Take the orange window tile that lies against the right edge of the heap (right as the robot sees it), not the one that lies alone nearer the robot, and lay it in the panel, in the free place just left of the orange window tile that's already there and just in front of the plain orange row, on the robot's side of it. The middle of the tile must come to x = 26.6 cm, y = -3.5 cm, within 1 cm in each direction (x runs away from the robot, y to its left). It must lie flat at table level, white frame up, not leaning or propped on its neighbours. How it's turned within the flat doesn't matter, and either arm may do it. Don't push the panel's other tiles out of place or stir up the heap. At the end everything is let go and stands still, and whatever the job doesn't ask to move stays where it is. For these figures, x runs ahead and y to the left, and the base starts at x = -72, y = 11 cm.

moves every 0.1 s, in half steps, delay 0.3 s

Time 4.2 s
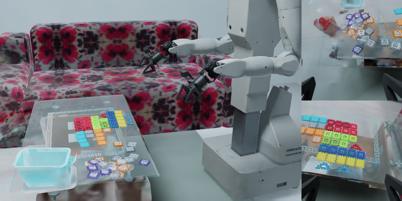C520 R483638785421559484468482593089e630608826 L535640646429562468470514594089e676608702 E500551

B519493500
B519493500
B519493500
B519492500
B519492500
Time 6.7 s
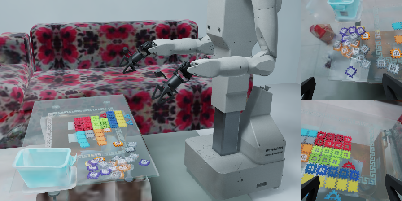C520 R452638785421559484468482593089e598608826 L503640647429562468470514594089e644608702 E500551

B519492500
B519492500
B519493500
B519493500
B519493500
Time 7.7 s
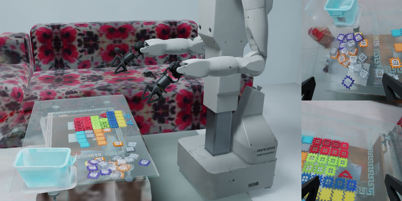C520 R439638785421559484468482593089e586608826 L491640647429562468470514594089e631608702 E500551

B519493500
B519493500
B519493500
B519493500
B519492500
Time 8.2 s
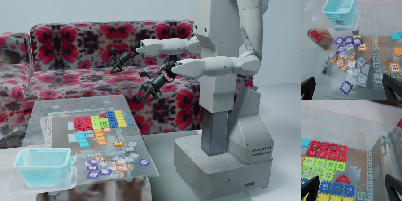C520 R433638785421559484468482593089e579608826 L484640647429562468470514594089e625608702 E500551

B519492500
B519492500
B519493500
B519493500
B518493500
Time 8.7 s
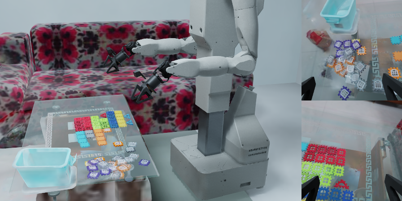C520 R427638785421559484468482593089e574608826 L479640647429562468470514594089e619608702 E500551

B518492500
B518492500
B519492500
B519493500
B519493500
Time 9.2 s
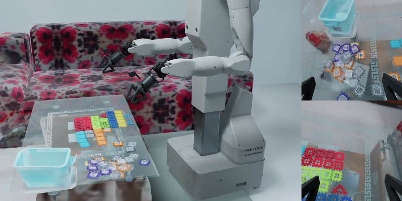C520 R420638785421559484468482593089e567608826 L472640647429562468470514594089e612608702 E500551

B519493500
B519493500
B519492500
B519492500
B519492500
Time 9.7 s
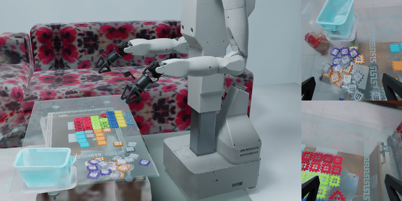C520 R414638785421559484468482593089e560608826 L465640647429562468470514594089e606608703 E500551

B519492500
B519493500
B519493500
B518493500
B518493500
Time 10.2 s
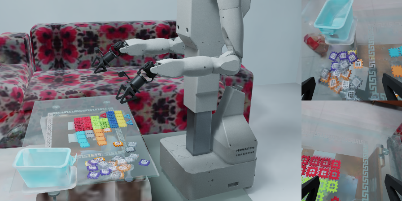C520 R408638785421559484468482593089e554608826 L459640647429562468470514594089e600608703 E500551

B518492500
B519492500
B519492500
B519493500
B519493500
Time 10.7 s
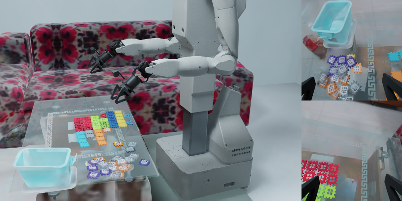C520 R401638785421559484468482593089e548608826 L453640647429562468470514594089e593608703 E500551

B519493500
B519492500
B519492500
B519492500
B518493500
